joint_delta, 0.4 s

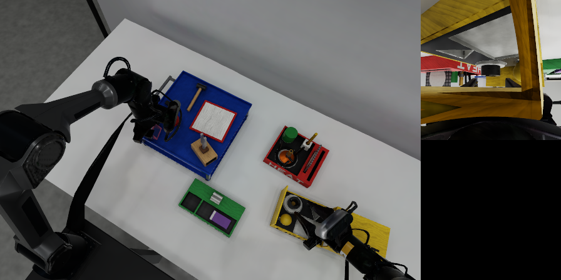R joints -13 135 -59 -88 -59 24, 402 -167 69, 34 81 -48, -92 39 0, 43. L joints 2 116 -77 2 57 77, 373 324 114, 0 0 -100, 97 25 0, 40. Camera 167 1 835, 34 20 -92, 52 -86 0

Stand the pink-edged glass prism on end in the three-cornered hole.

R544404566599466535499 L483402490434555466460
